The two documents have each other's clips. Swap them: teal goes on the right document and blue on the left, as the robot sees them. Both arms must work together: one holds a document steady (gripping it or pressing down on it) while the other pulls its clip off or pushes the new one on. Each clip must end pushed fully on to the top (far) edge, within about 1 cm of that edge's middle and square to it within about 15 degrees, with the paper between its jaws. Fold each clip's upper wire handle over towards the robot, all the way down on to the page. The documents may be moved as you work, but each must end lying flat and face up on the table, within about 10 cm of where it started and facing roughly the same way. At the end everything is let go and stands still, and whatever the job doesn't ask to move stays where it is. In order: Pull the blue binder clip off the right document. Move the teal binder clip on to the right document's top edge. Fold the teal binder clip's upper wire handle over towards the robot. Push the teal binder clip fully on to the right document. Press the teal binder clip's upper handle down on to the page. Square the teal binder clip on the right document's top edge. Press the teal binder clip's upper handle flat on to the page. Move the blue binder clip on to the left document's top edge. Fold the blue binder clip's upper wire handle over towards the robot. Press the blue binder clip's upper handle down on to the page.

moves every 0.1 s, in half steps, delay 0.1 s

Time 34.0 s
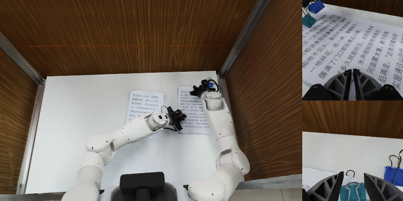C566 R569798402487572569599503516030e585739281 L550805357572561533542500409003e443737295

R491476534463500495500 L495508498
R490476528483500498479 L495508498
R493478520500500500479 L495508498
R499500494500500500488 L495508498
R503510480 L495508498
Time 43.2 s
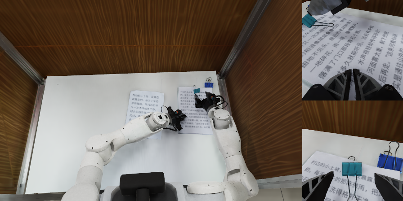C566 R573796389477552582596500527059e592744260 L550805357572561533542500409003e443737295

R480516552492500498500 L495508498
R482512546 L495508498
R483510539498500501500 L495508498
R485514531 L495508498
R484514529 L495508498
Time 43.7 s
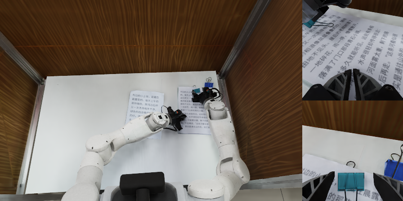C566 R571802399478558579596499527058e586744272 L550805357572561533542500409003e443737295

R489508517501500502476 L495508498
R490500508501500502476 L495508498
R495500503501500502486 L494508497
R496500502500500500493 L494508497
R498500501500500500493 L495508498
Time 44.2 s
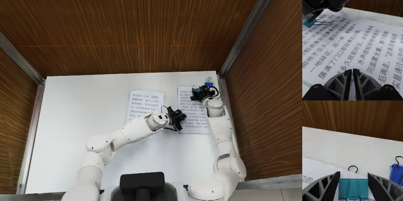C566 R569803401478557579596500527041e584744275 L550805358572561533542500409003e443737295

R497500499500500500493 L495508498
R498500501500504500490 L494508497
R498500501500510500490 L494508497
R498500501501512502490 L495508498
R496502502501514502490 L495508498
